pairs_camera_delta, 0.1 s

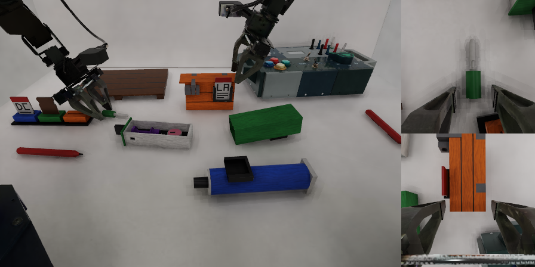R 91 -153 596, -41 73 55, 0 -60 80, 67. L -247 -56 598, 50 74 44, -17 58 -79, 37. Camera 324, -1 -80 -60

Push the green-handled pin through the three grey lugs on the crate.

R: position x=+1 y=+9 z=+4 rotation rx=-0.9 ry=+0.1 rz=-0.1 grip=+1 | L: position x=+3 y=+1 z=+1 rotation rx=+0.1 ry=+0.5 rz=+0.5 grip=-1
